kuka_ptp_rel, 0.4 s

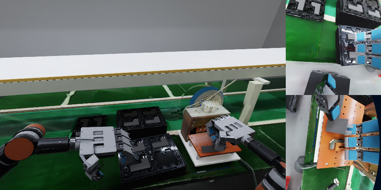R joints 125 -64 38 95 -26 -36 -122, 593 -361 148, 3 -9 -100, -95 30 -5, 25, tips -100 -67 135, -94 -103 131, -68 -119 127, -43 -136 124. L joints -133 -63 -47 106 -76 -45 -144, 438 136 193, 14 21 -97, 75 -66 -4, 77, tips -103 55 141, -120 147 144, -92 163 142, -60 173 139. Torso joints 474. Base. Camera 119 0 700, 87 0 -50, 1 -100 0

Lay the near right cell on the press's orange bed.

R: PTP_REL {A1 -0.76, A2 -3.31, A3 -0.53, A4 0.20, A5 -3.89, A6 -6.07, A7 0.48}
R: GRIP(44.1)
R: SET_thumb({thumb_x -0.1, thumb_y 2.6, thumb_z 1.7})
R: SET_index({index_x -4.5, index_y -6.7, index_z 4.1})
R: SET_middle({middle_x -4.1, middle_y -6.6, middle_z 4.1})
R: SET_ring({ring_x -3.9, ring_y -6.9, ring_z 4.2})
L: GRIP(77.1)
